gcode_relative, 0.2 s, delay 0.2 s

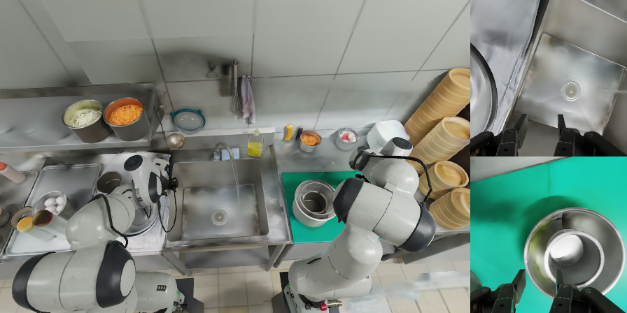R 400 -654 472, -1 -5 -100, -25 -97 5, 40. L 428 279 484, 15 -14 -98, 35 -92 19, 39. Camera -100 -7 1540, 56 -3 -83, -6 -100 -1

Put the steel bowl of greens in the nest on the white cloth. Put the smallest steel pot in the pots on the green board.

T1 G91 G1 X0.0 Y0.0 Z0.0 A0.0 B0.0 C0.0 S39.7
T2 G91 G1 X9.0 Y56.4 Z-5.0 A-1.2 B-0.1 C7.7 S39.8
